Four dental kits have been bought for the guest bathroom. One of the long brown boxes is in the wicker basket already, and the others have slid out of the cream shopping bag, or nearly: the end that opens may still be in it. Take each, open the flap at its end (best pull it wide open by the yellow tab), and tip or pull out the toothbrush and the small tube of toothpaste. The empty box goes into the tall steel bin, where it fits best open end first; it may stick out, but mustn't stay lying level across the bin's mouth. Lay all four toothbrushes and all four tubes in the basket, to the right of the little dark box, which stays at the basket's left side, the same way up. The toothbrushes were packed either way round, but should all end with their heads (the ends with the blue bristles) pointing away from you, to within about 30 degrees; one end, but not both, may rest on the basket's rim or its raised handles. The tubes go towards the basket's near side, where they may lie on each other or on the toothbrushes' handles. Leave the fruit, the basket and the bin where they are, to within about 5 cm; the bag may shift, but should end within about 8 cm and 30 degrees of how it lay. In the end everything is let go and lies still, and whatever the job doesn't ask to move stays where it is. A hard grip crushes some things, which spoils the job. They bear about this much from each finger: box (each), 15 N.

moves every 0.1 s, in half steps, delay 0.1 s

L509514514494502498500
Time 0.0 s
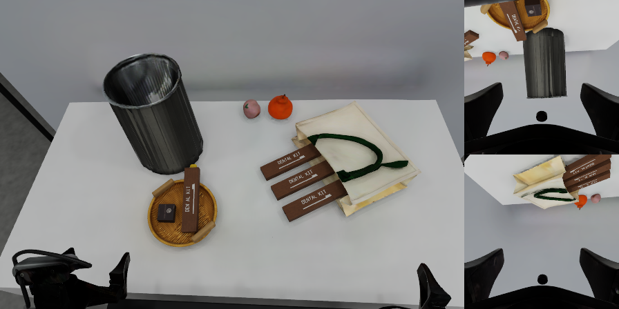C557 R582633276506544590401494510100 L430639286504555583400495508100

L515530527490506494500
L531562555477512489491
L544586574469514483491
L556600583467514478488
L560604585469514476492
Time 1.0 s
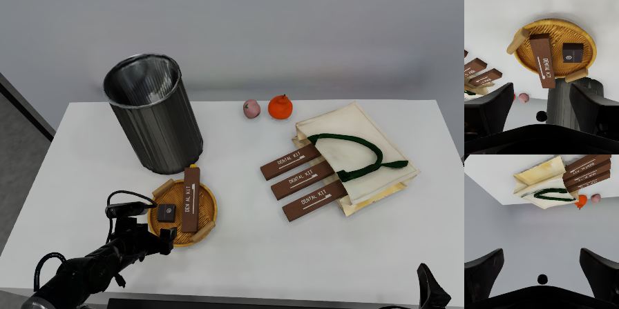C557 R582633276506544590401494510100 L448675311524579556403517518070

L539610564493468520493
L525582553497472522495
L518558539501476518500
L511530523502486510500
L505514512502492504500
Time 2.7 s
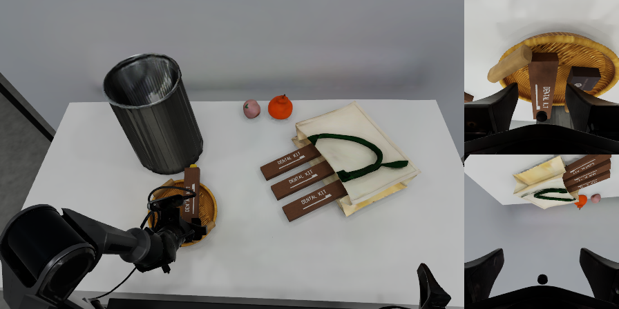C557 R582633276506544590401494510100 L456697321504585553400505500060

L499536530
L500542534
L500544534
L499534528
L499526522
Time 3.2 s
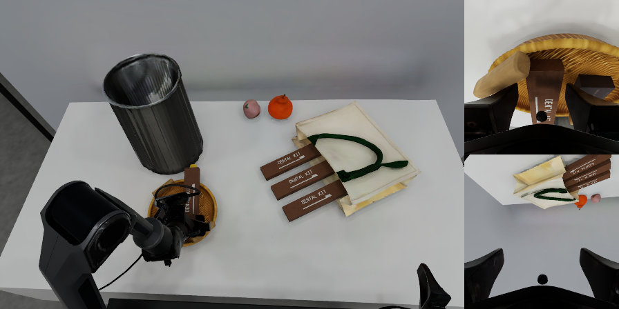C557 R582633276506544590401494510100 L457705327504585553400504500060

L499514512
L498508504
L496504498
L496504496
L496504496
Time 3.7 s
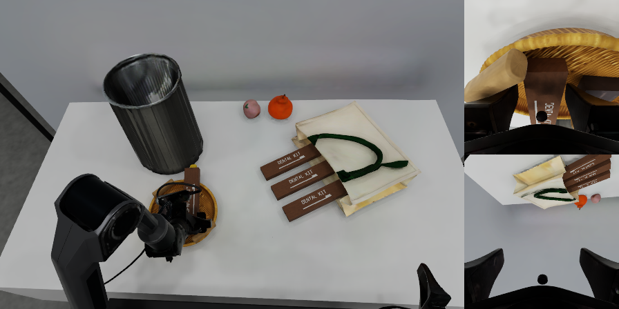C557 R582633276506544590401494510100 L457707329504584554400505500060

L498504496
L498504496498500500482
L498504496498500500482
L498502496498500500491
hold
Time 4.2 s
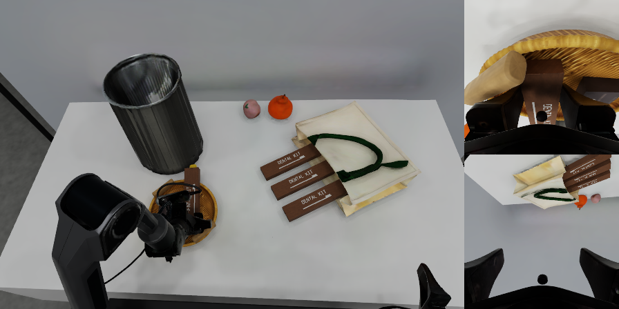C557 R582633276506544590401494510100 L457707329504584553400505500044

hold
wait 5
R491506518496496510495 L498486498
R482512537495492518495 L498470496
R456522572490488539487 L502438496500502500500
R435528601487484555489 L502412498504504500500
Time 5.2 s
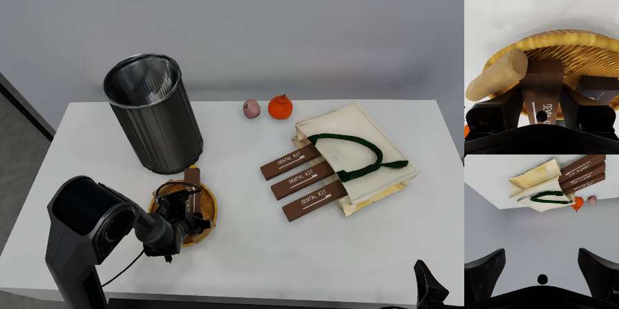C557 R580635280501547588401489508093 L457705328505586552400505500044

R416532614485488565484 L512386497506520494500
R404532615485494569489 L520374495507536488500
R399530611487502567484 L543392488499560484500
R393530609487508567488 L563414485493576482500
R391532607489512565483 L587432484485584481500
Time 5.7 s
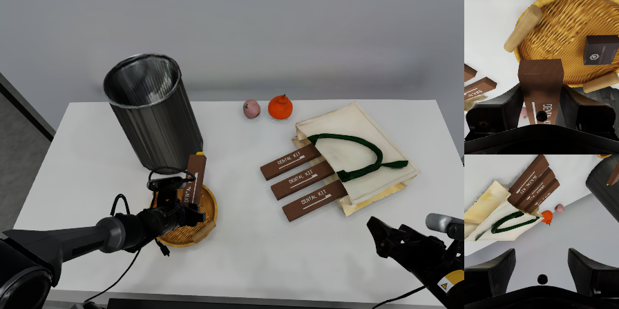C557 R562644301473553580415447506066 L461684326523585548403514521044

R391532605491512563488 L599440485483590481500
R393534603493510564483 L591438481483586485500
R393534601495510568488 L577438474485584487500
R389532596495502570485 L557452477488566491500
R388528594499498568490 L541468484492550490500
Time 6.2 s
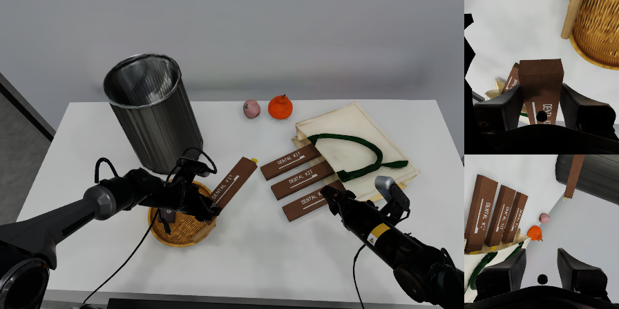C557 R542656322459548578447418522038 L479672322552584514433531567044

R412512574503496554491 L524484493496528494500
R433502555504494540495 L512492501500514496500
R459494530505494522500 L508494506
R477492515505496512500 L506494510
R486492507504496504500 L506494510
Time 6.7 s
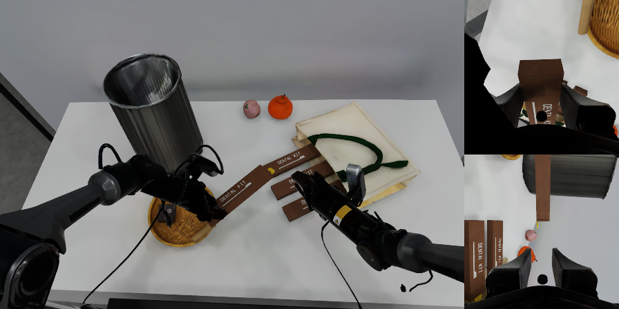C557 R528661335447535577474407524026 L482670320556583501446536576044

R490492504504496502500 L506494510
R490492504 L504494508
R490492504 L504496504
R492494504 L502498502
R496496502
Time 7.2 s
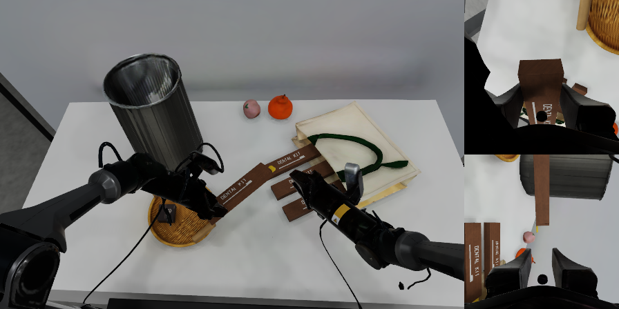C557 R527660335445533577474406523026 L482669321556583502446535577044

hold
hold
hold
hold
R492508508498500498500
R483516517496500496500
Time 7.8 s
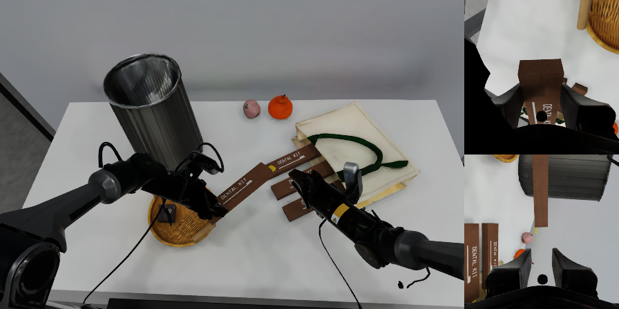C557 R527660335445533577474406522026 L482669321557582502446535577044

R470530532494498492500
R462542540492498490500
R466542546492500492500
R470538546494502494500
R478528537496502496500
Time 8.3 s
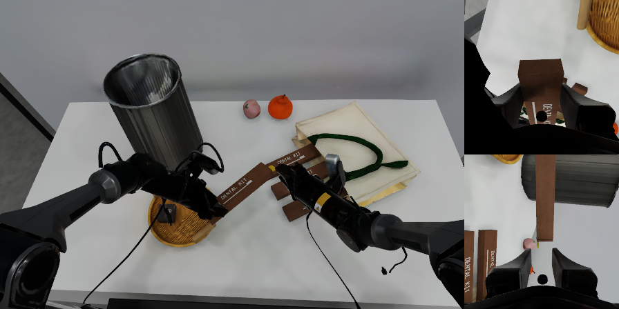C557 R519665343444536574471407523026 L482669321557582502446535577044

R483524531
R493516516
R500512508
R504508502
R506508500
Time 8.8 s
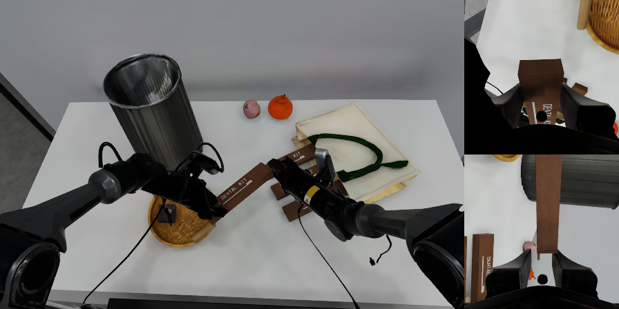C557 R516668348444536574471407524026 L482669321557582502446535577044

R506508500498504496480
R504508500498504496480
R504506500498502496492
R504502500
R502500502507496490500
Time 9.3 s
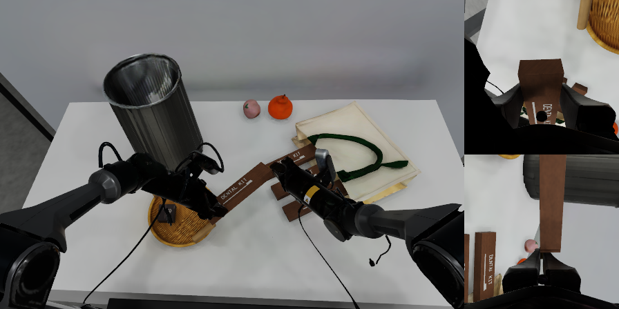C557 R516669348445538575470408525003 L482669321557582502446535576044

R502496502515490479500
R502490506528480461500
R504486508539474446500
R502480510547468434500
R500478508551464429500
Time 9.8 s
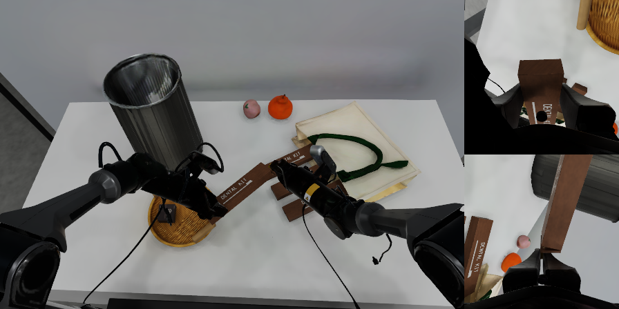C557 R517668349446538575449414507003 L482669321557582502446536576044

R498478506551464429500
R496476506551464429500
R494476502551464429500
R492476502553464429500
R490478498553464429500
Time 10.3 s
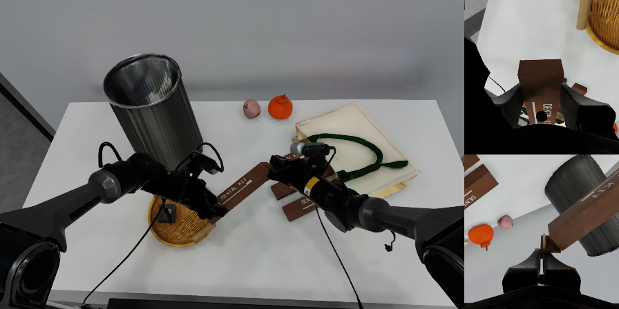C557 R516663351446539574419452466003 L482669321557582502446536576044

R488478497553464429500
R486480495551464429500
R486482495551466429500
R484484493551466429500
R484486491551466429500
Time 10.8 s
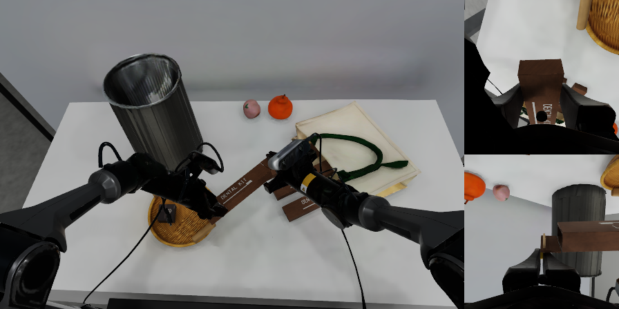C557 R513660351445539574423511437003 L482669321557582502446536576044

R486490491549466432500
R485492489549468432500
R485494489549468434500
R485496489547470436500
R490498491537476448500
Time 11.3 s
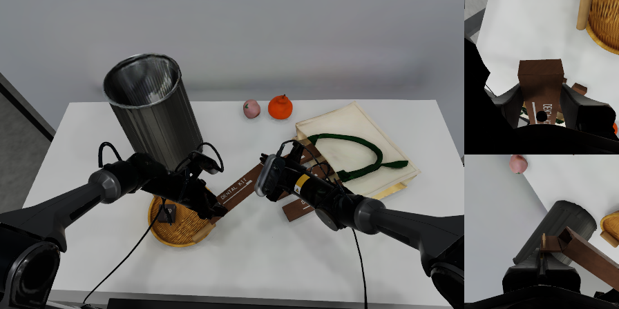C557 R509658349446539574459564435003 L482669321557582502446536576044

R494498492528482461500
R498498494515492479500
R500498498506498492500
R502496498
R502496500
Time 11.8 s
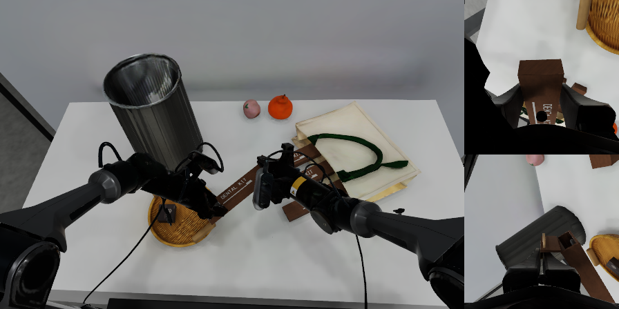C557 R507658347446540574482581444003 L482669321557582502446535576044

R502496500
R502496498
R502496500
hold
hold
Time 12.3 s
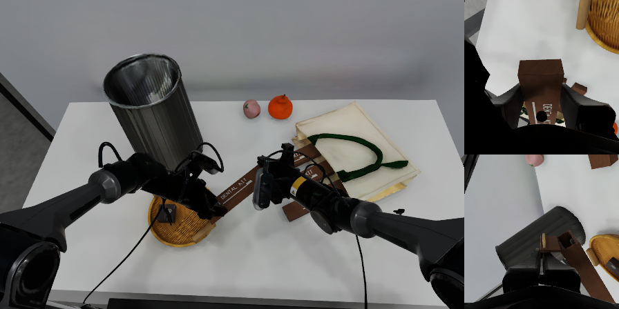C557 R507658347446540574482580443003 L482669321557582502446535577044

hold
R502498500500500502515
R502498500500500502515
R511492487500500502508
R521486475
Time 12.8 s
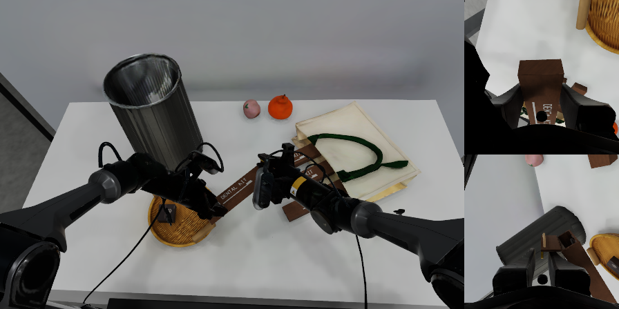C557 R507658347446540574481580443017 L482669321557582502446535577044

R544476452498502504500
R563470437496506506500
R603474441487524525500 L500508502504508504500
R632478453478540541500 L500516502508516506500
R652484462475554553500 L500532504514534509500
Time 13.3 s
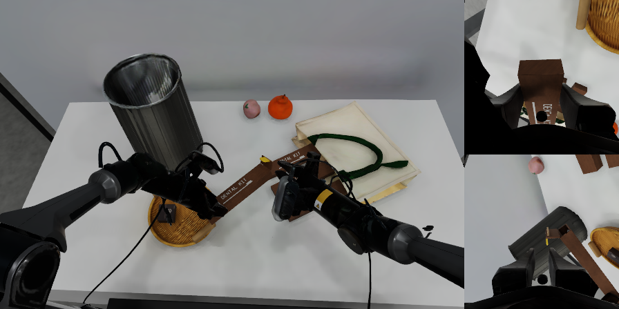C557 R521652337450539577469575442017 L482669321556583502447535577044

R655480466477558561500 L500546506523550513500
R654482464481562563505 L500554508527560515500
R656484464485564565505 L500556510529562515500
R656488462489566563500 L499558512529562515500
R656494458491568563500 L499558512529562515500
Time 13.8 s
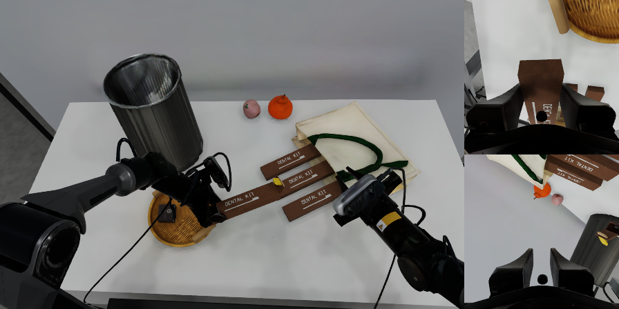C557 R555647329473534590419542459022 L482678321549587495475520595044

R650500455493568558500 L499558512529564515500
R646504453495568556500 L499558512529564515500
R614508460498554542505 L503552518527560515500
R583508470497540530500 L505546522525558517500
R541508484499520514500 L512534533519554517500
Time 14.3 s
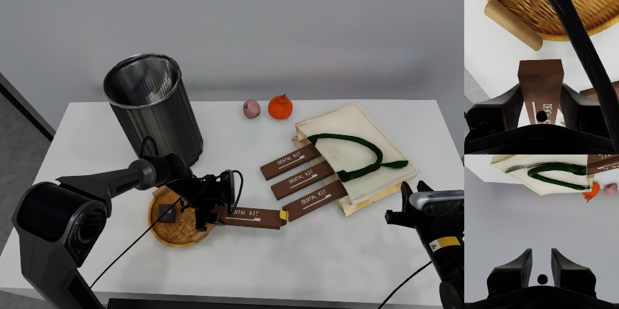C557 R585646321505531595400503505025 L483689323538592492517502598044

R516508491498508504500 L514526543515550519500
R504508496 L516512541513544523500
R500506498 L518506533511538525500
R500506498 L517490517514526533500
R500506498 L514478505516516539500
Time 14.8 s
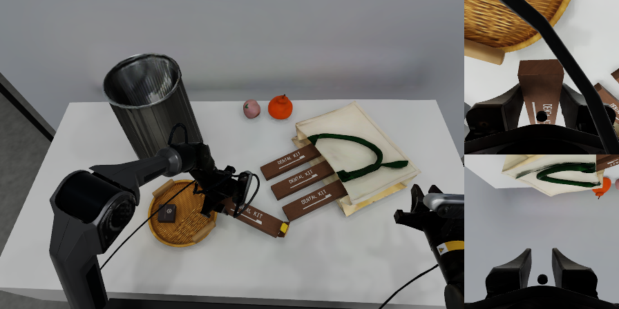C557 R589646319510531594401498511026 L487692331522597493548495588044

R500504500 L514470499518510541500
L512466499520508541500
L508470502518506531500
L504476504515504523500
L500486504509500514500
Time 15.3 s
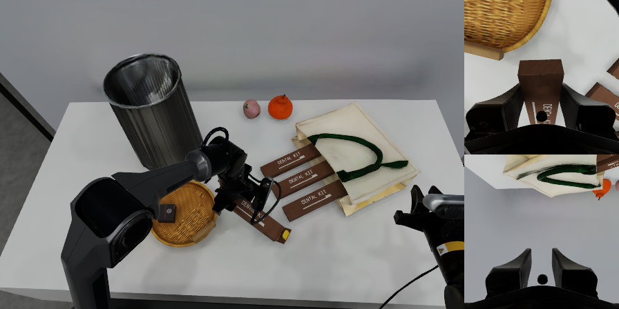C557 R589647319510532594401499511026 L490686331497600504556498583044

L500494504504500508500
L498498502
L500500502
L490496506
L483490511
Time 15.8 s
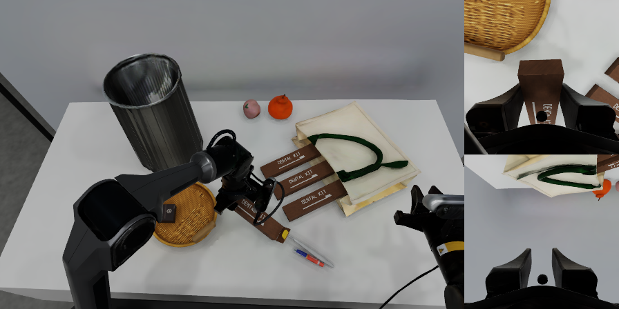C557 R589647319510532594401499511026 L490685331494600507556498583044

L465478524
L450466535504500504500
L432460547
L424462552
L417472556
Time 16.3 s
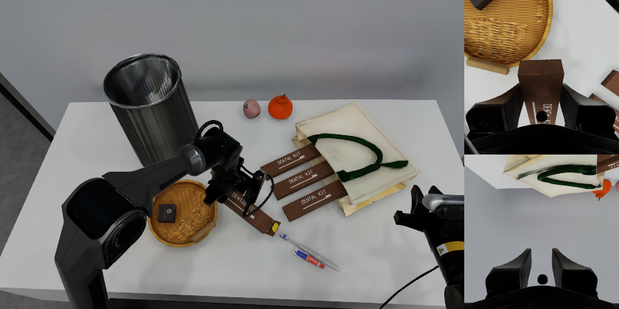C557 R589647319510532594401499511026 L483681336492599507555499583044

L413480558
L413488558
L417494556500504498500
L434498543
L453502530
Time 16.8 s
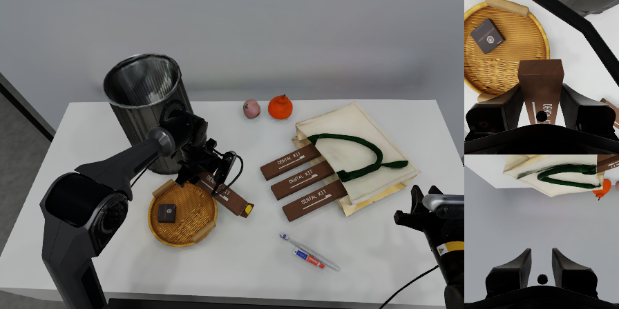C557 R589647319510532594401499511026 L466678348492599508556498583044

L475506513
L490506504
L496506502
L498506502
L498506500
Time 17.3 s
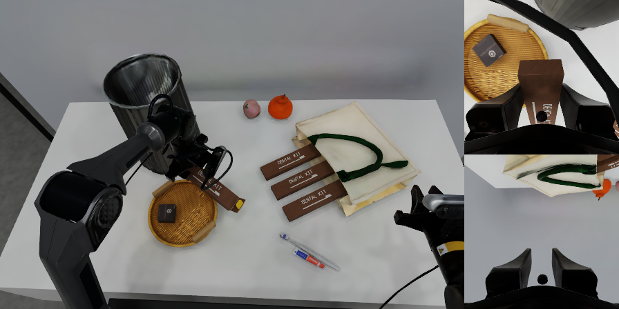C557 R589646319510531594401499511026 L461678350493599508557497582044

L498504500
L498504500
hold
hold
hold
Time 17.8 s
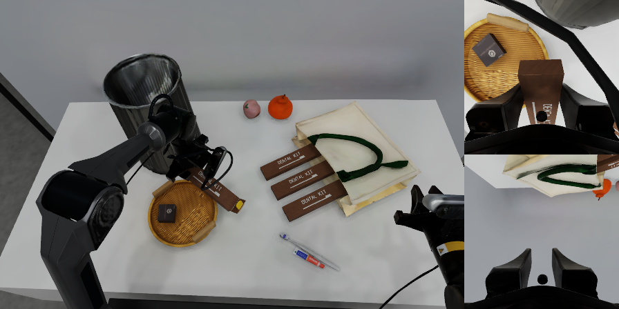C557 R589646319510531594401499511026 L461678350493599507557498582044

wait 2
L494474502510498502500
L488450505518498501500
L479402513538496502500
L473364521554494501500
L476342531566492499500
L482334537570492495500
L482334539570492493500
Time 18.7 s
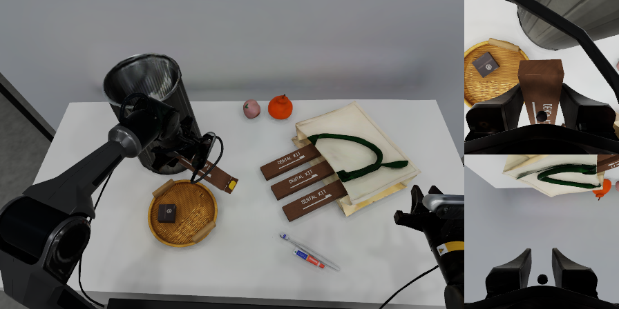C557 R589646319510531594401499511026 L457656354492593535553474581044

L480336541570492493500
L472336543570492493500
L468336544570494495500
L458336544568494499500
L450332545566494503500
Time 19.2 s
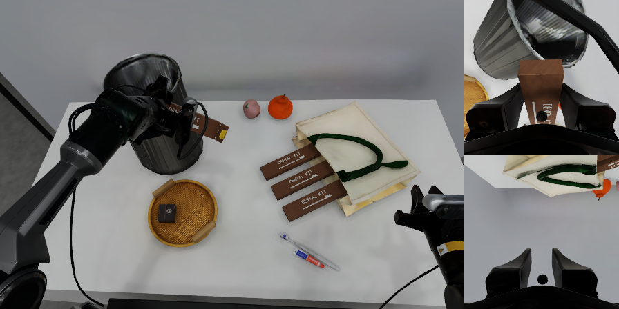C557 R589646319510531594401499511026 L451624363492568573548439563044

L432332545567494513500
L422332546565496523500
L406362553556496547500
L397390559545496566500
L411470562520500581500
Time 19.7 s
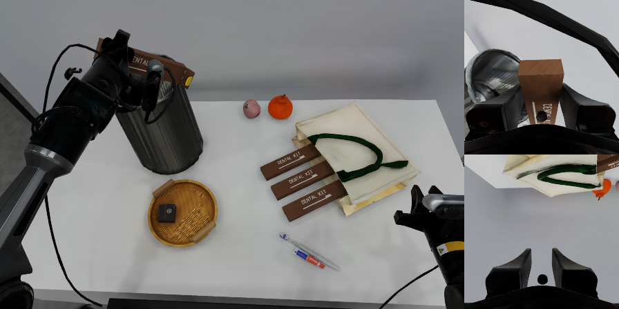C557 R589646319510531594401499511026 L434596374480532592558428538044

L435544565494502588500
L475608555476506585500
L502644544464510578500
L521638525467512562500
L533618510470512548500
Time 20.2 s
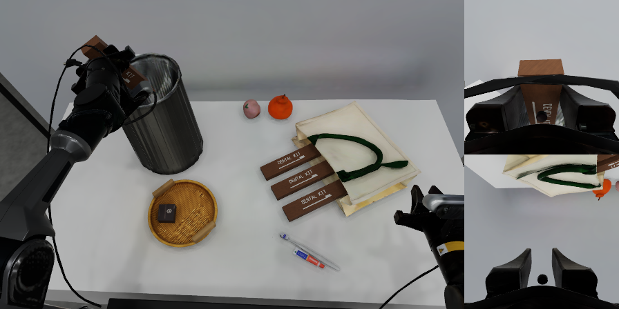C557 R589646319510531594401499511026 L423610385467524591588474539044

L532580502482510533500
L526554499487508523500
L518528497495506514500
L512514497496504508500
L510506498
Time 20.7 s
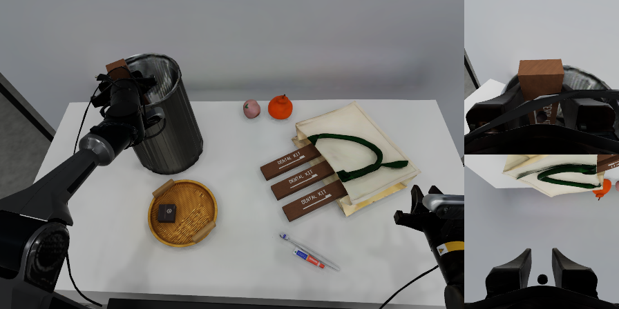C557 R589646319510531594401499511026 L426624386466529590593495536044

L510504498
L510504498
L510504498
L508504498
L504504498
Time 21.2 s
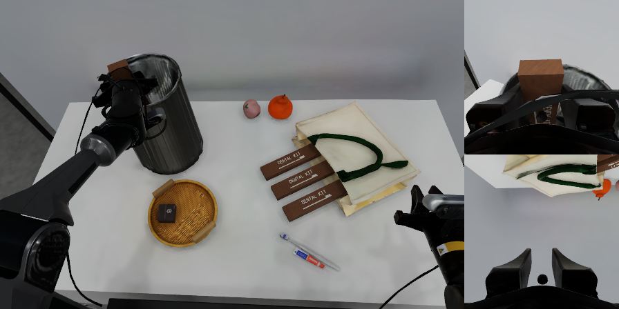C557 R589646319510531594401499511026 L427625386467529590593496536044

hold
hold
hold
hold
L500498500502500500520
